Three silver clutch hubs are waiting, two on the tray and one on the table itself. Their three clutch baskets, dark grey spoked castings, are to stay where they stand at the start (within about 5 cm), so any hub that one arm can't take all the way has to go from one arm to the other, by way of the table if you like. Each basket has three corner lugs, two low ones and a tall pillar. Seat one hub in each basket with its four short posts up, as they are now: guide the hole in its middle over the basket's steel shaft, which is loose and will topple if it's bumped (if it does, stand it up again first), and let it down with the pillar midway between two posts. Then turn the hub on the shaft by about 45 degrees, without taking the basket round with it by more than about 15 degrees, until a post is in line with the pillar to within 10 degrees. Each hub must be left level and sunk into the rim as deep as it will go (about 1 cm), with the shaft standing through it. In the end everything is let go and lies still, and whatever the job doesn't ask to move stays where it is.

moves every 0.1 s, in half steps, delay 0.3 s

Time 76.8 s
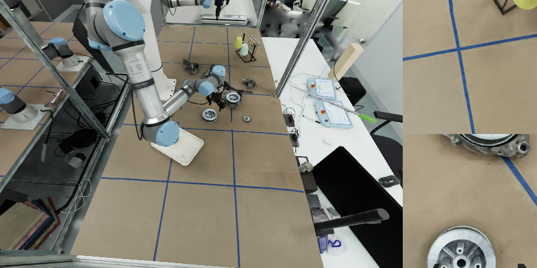C555 R525725462500600500578500437088 L546685728502600501477502403088

R485498489
R494500497
hold
hold
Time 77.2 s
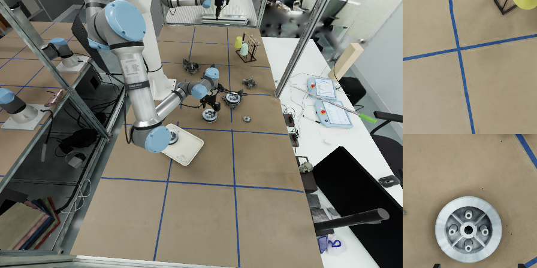C555 R519724457500600500581500441088 L546685728502600501477502403088

hold
R506534518
R517592549
R520622562
R517608557
R510576541
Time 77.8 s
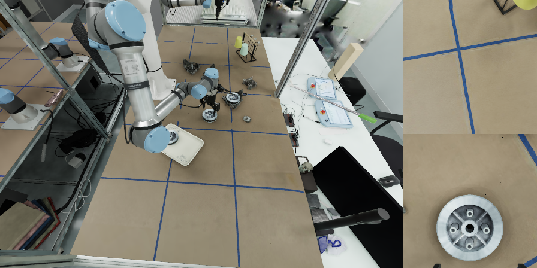C555 R519726458500600500581500441088 L546685728502600501477502403088

R504544524
R503522512
R503512506
R502506502
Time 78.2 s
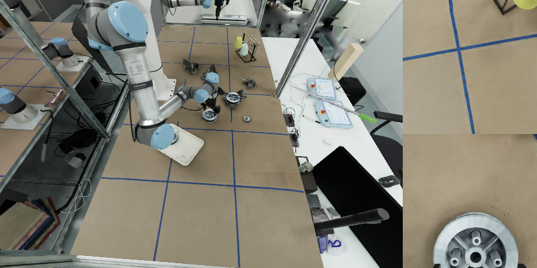C555 R521738464500600500581500441088 L546685728502600501477502403088

R500504502
hold
hold
R500502500500502500460
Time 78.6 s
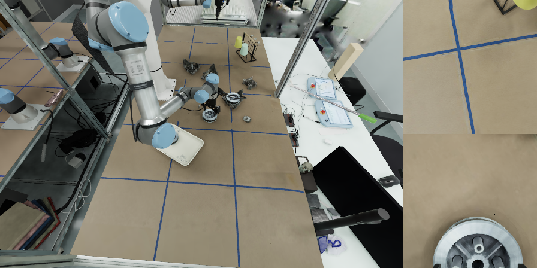C555 R521739465500600500581500441088 L546685728502600501477502403088

R500502500500502500460
R500502500500502500460
hold
R500502500500500500460
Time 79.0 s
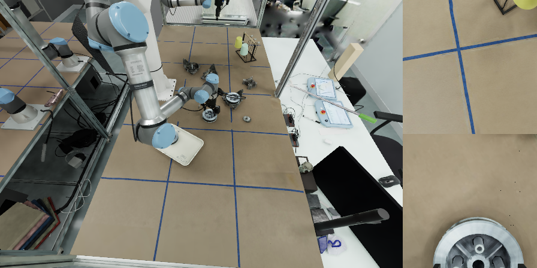C555 R521739465500600500581500441088 L546685728502600501477502403088

R500502500500500500460
R500502500500500500460
R500500500500500500460
R500500498
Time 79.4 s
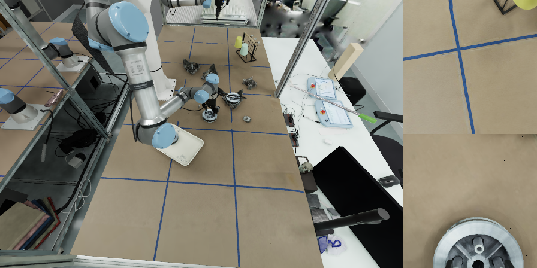C555 R521739465500600500580500441063 L546685728502600501477502403088

R500500498
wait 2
R500490498
R500480498
R499452512500498500490
R500426526500496500490
R501414556500490500490
R502408582500486500490
R500418588500486500490
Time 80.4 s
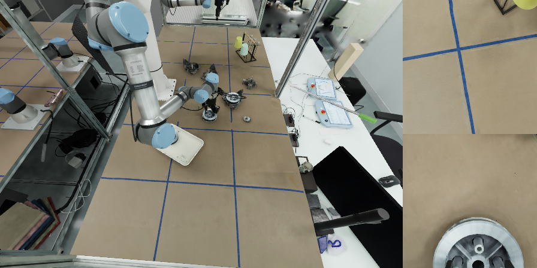C555 R521736465500600500581500441063 L546685728502600501477502403088

R500428588500486500490
R498450566500490500490
R500466544500494500490
R500480526
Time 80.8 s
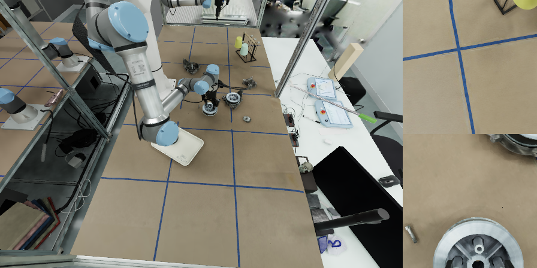C555 R521726474500600500584500445063 L546685728502600501477502403088

R499488514
R501492508
R500494504
R500496504
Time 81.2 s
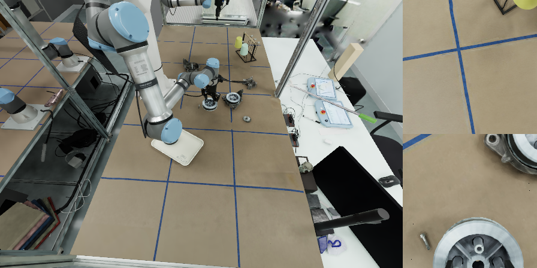C555 R521722479500600499585500447063 L546685728502600501477502403088

R500496502
R504504526502496498490
R512524587500488498490
R517544675500478500490
R515558764500470500490
R510546732500474500490
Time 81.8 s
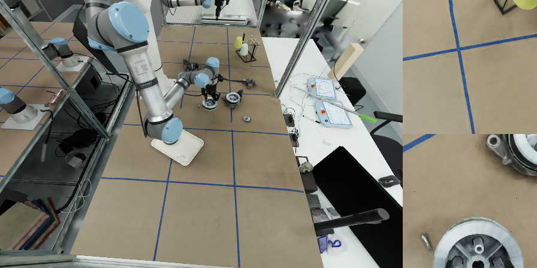C555 R521723481500600499585500448063 L546685728502600501477502403088

R498540767502470500490
R483526765502472500490
R484516708502478500490
R481508675502482500490
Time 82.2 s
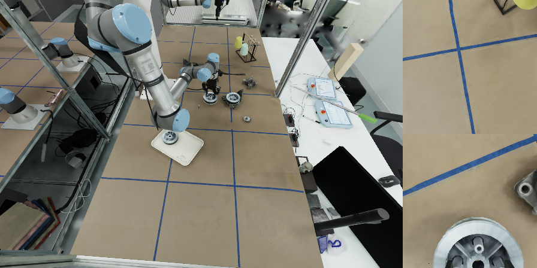C555 R523729508500600499590500457063 L546685728502600501477502403088

R487502614502488500490
R491500571500492500490
R496498541
R498496522
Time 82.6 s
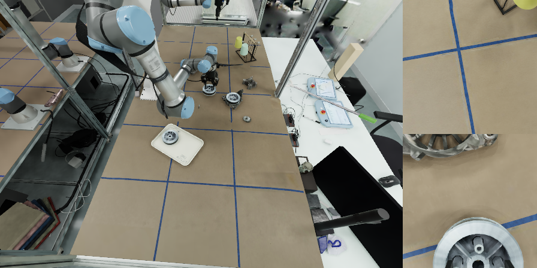C555 R521732532500600500594500466063 L546685728502600501477502403088

R499496512
R501496506
R500496504
hold
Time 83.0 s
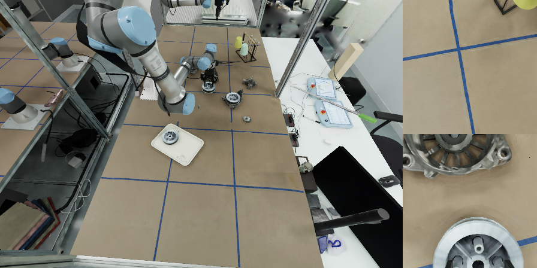C555 R520732537500600500594500467063 L546685728502600501477502403088

hold
hold
hold
hold
hold
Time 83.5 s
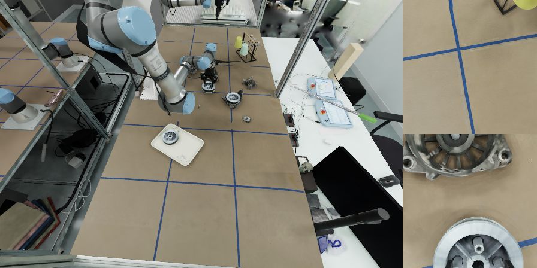C555 R520731537500600500595500468063 L546685728502600501477502403088

hold
R500516500
R500542500
R500556500
R500550500
R500536498
R500522496
R498512498
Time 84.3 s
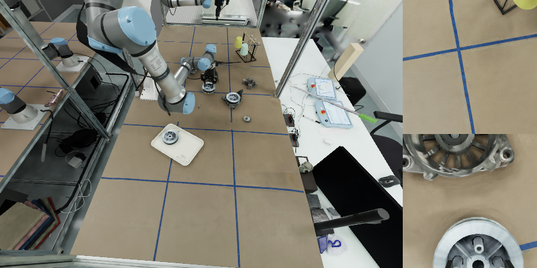C555 R520736538500600499595500468063 L546685728502600501477502403088

R498508498
R498506498
R500504498
R500504498
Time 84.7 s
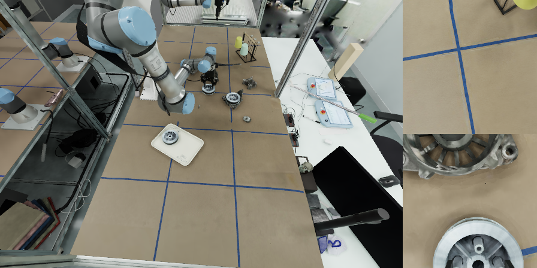C555 R520738537500600499595500468063 L546685728502600501477502403088

hold
R500504498
R500506498
R500504500502500500526
R500502500500500500526
R498500500500500500526
R498500500500500500526
R498500500500500500522
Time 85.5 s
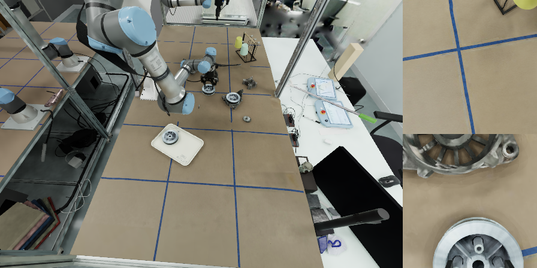C555 R520739537500600500595500468063 L546685728502600501477502403088

R498500500500500500505
hold
hold
hold
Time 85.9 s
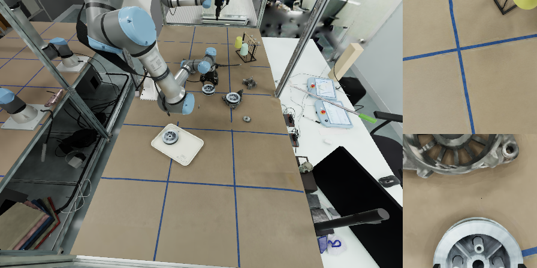C555 R520739537500600500595500468088 L546685728502600501477502403088

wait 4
R500488500
R500474500
R493448487
R488424477500504500500
R473410446500508500500
R456406420500510500500
R442404399500514500500
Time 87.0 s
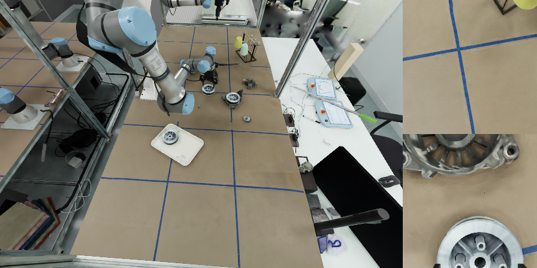C555 R519735537500600500595500468088 L546685728502600501477502403088

R435404386500514500500
R430404378500516500500
R428404374500516500500
R425404373500516500500
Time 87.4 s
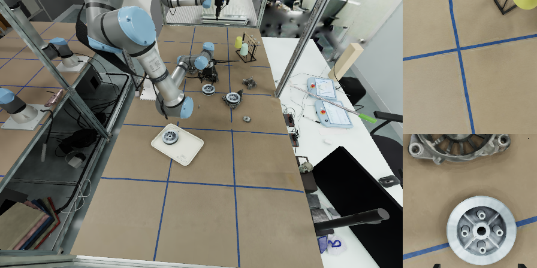C555 R514724527500600500593500463088 L546685728502600501477502403088

R425404373500516500500
R425404373500516500500
R426404375500516500500
R433414386500516500500
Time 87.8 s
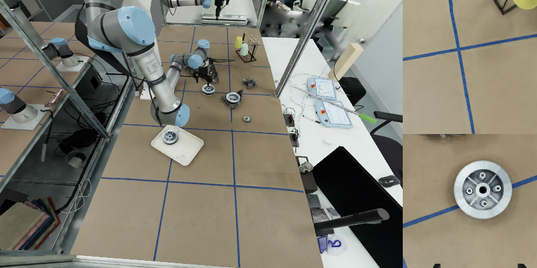C555 R505712513500600500591500458088 L546685728502600501477502403088

R440422399500514500500
R459444428500510500500
R473464452500506500500
R485480473
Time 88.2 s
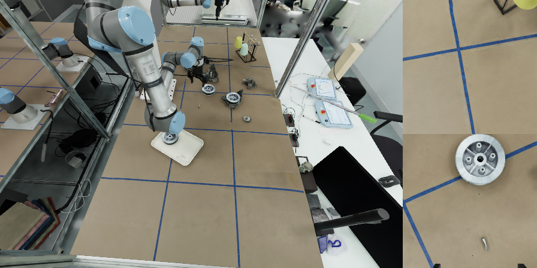C555 R496701498500600500588500452088 L546685728502600501477502403088

R495490486
R497496494
hold
hold
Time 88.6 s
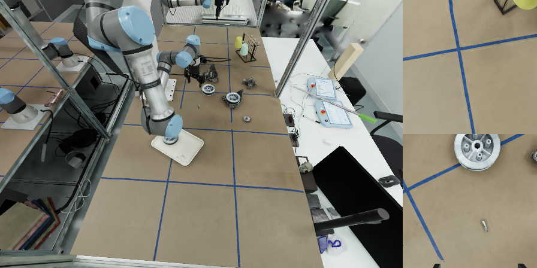C555 R493697493500600500586500450088 L546685728502600501477502403088

hold
R497506494
R488524483498502500500
R475550466498504500500
R456578444500506500500
R438606418500508500500
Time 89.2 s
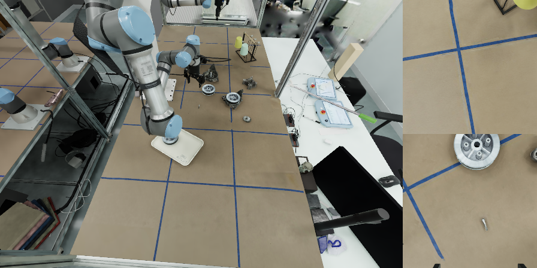C555 R493697492500600500586500449088 L546685728502600501477502403088

R417626391500510500500
R396636363500512500500
R380636339498514500500
R368626316500516500500
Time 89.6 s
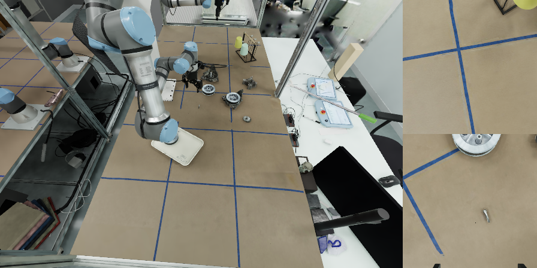C555 R487707484500600499585500447088 L546685728502600501477502403088

R396590353500512500500
R392572342500512500500
R389554330500512500500
R383538310500514500500
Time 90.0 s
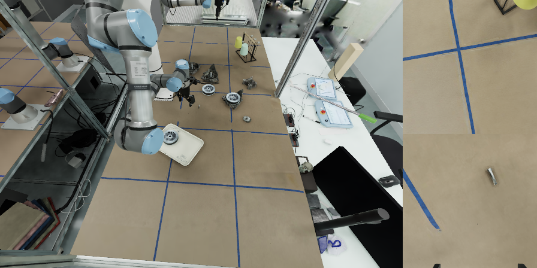C555 R473724465500600499581499442088 L546685728502600501477502403088

R382518298502516498500
R390494298502516498500
R403474310502516498500
R419458329502514500500
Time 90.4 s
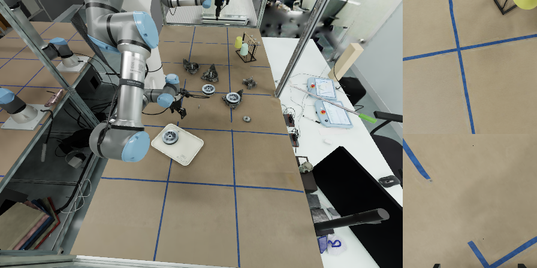C555 R459731444500600498578499438088 L546685728502600501477502403088

R438452355502512500500
R455452386502510500500
R470460418502506500500
R481472450
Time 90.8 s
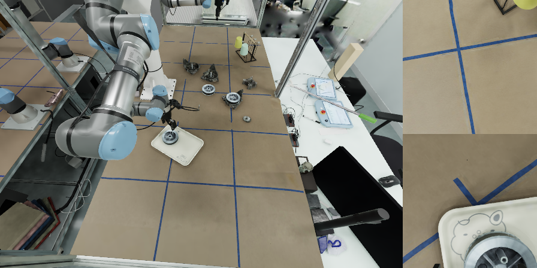C555 R448728421500600499574499433088 L546685728502600501477502403088

R489484473
R495492486
R497496494
hold
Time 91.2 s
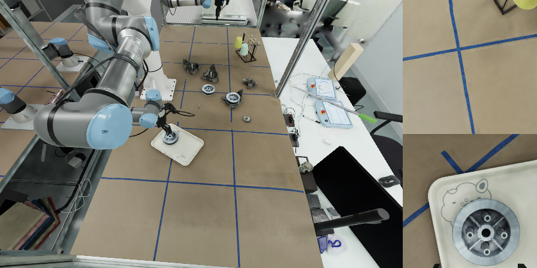C555 R444723412500600499572500431088 L546685728502600501477502403088

hold
hold
hold
hold
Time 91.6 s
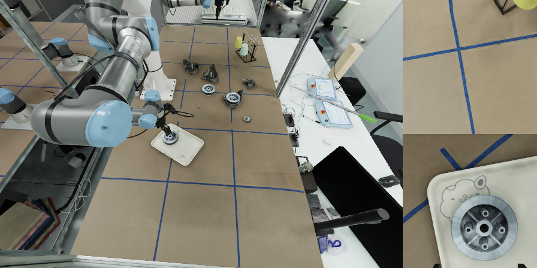C555 R444723411500600500572500431088 L546685728502600501477502403088

L507504489
L528512457504502502500
L555528404508504503500
L585550337513506505500
L605574259516508504500
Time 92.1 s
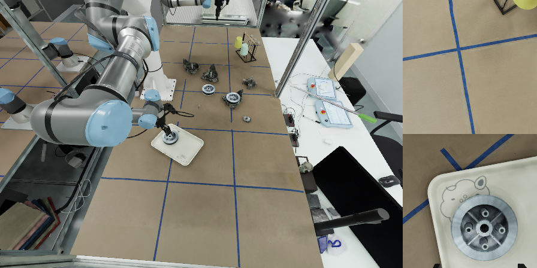C555 R444723411500600500572500431088 L546685728502600501477502403088

L586566291513506505500
L582584227514508503500
L554564288508506501500
L545586212508508501500
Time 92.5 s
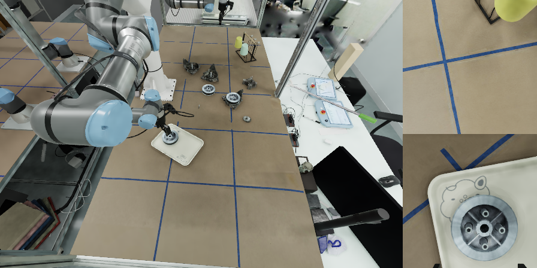C555 R444723411500600500572500431088 L557691708500600507474507404088

L527568274506506499500
L508590188504508498500
L498570253504506498500
L468590166500506498500
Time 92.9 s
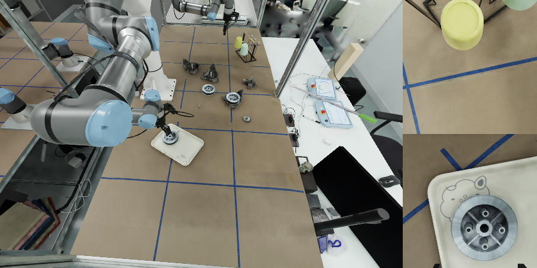C555 R444723411500600500572500431088 L564700678499599511472510405088

L467568238
L469550304
L435562237496504498500
L444546294
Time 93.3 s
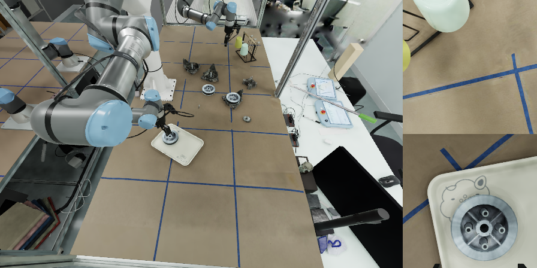C555 R444723411500600500572500431088 L563710644500599512469512406088

L397562200492504499500
L411546261494502499500
L365550200490502499500
L390536271492502499500
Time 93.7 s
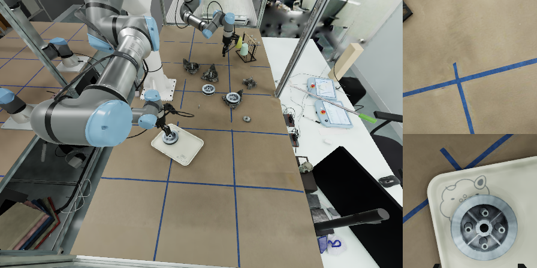C555 R444723411500600500572500431088 L557716616501599511468511406088

L354534233488500501500
L385524302490500501500
L361518282488500503500
L358512293488498503500
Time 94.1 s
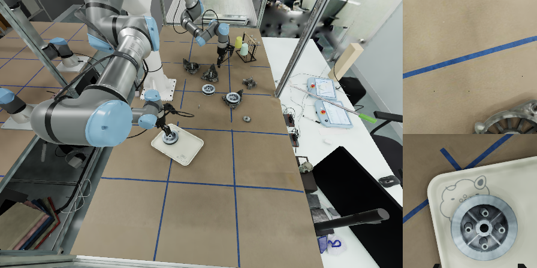C555 R444723411500600500572500431088 L543722584502600507467507406088

L372508321488498503500
L405504372492498503500
L440502421
L468500459
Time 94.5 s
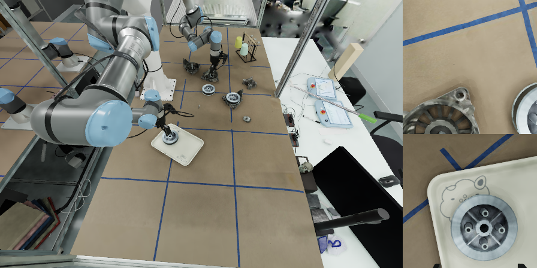C555 R444723411500600500572500431088 L527724559500600503467503406088

L484500479
L493500491
L495500494
hold
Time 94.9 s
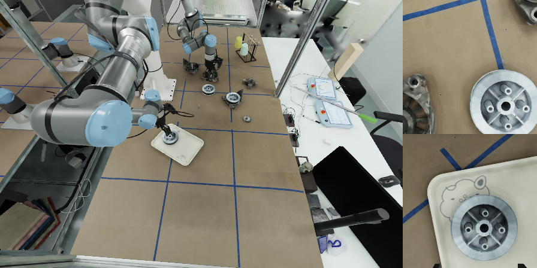C555 R444723411500600500572500431088 L520724550500600501468500405088

hold
hold
hold
hold
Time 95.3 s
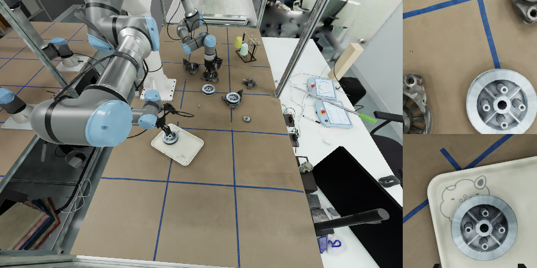C555 R444723411500600500572500431088 L519724549500600500468500405088

hold
L505518485
L509560451
L512598418
L512608410
L507586429
L504558453
L501532474
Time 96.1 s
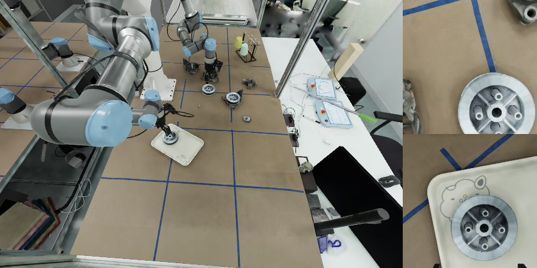C555 R444723411500600500572500431088 L520732543500600501468501405088

L501516488
L501506494
L502502496
hold
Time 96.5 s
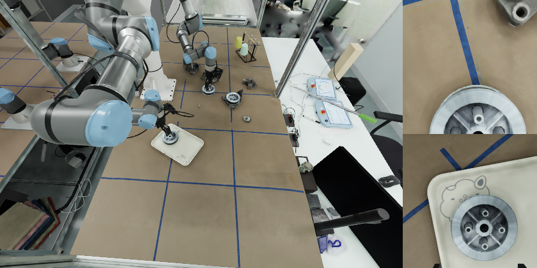C555 R444723411500600500572500431088 L521739538500600501468501405088

hold
L500500498498500498460
L500500498498500498460
L500500500498500500460
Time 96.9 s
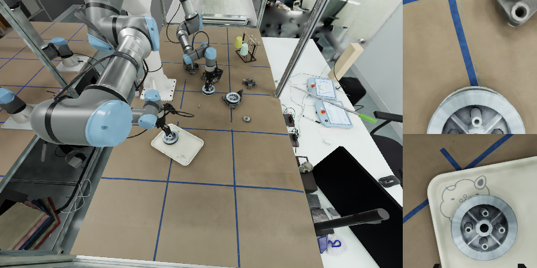C555 R444723411500600500572500431088 L521739537500600501468501405088

hold
L500500502500500500460
L500500502500500500460
L500500502500500500460
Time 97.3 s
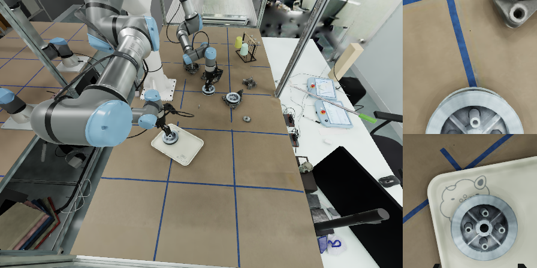C555 R444723411500600500572500431088 L521739537500600500468500405064

L500500502500500500460
hold
hold
hold
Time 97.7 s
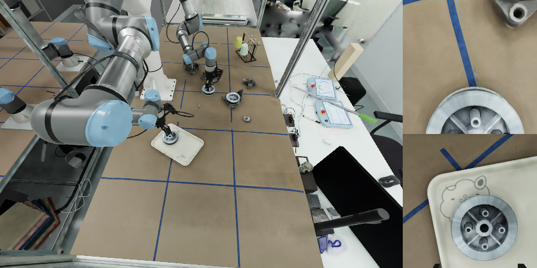C555 R444723411500600500572500431088 L521739537500600500468500405063

hold
L500488502
L500478502
L493450511500496500490
L486426519500494500490
L464410546500484500490
L444404570500474500490
L430402589500468500490
L419402602500462500490
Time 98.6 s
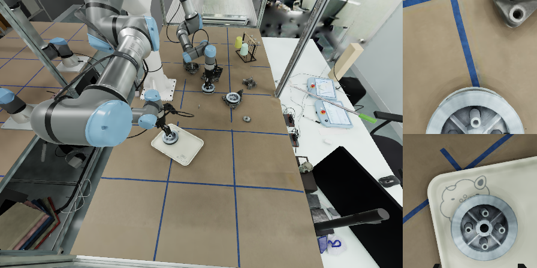C555 R444723411500600500572500431088 L519733539500600500470500405063

L412404607500460500490
L410404611500460500490
L408404611500460500490
L408404611500460500490
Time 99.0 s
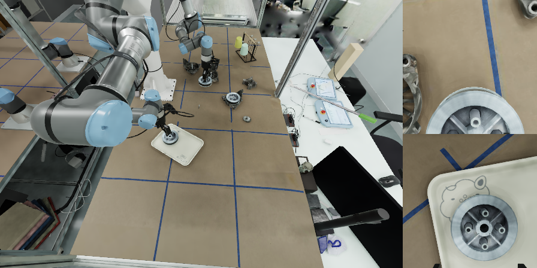C555 R444723411500600500572500431088 L511721550500600500483500401063

L408404611500458500490
L408404613500458500490
L417412602500462500490
L426422591500466500490
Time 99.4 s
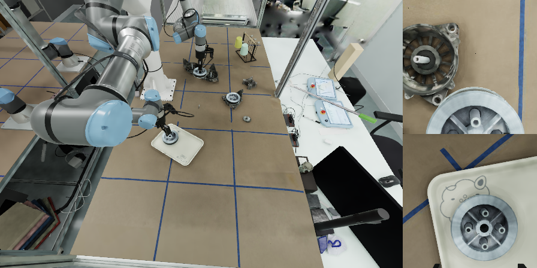C555 R444723411500600500572500431088 L499709565500600500502500400063

L448444563500476500490
L468464539500486500490
L482480522500492498490
L493490509
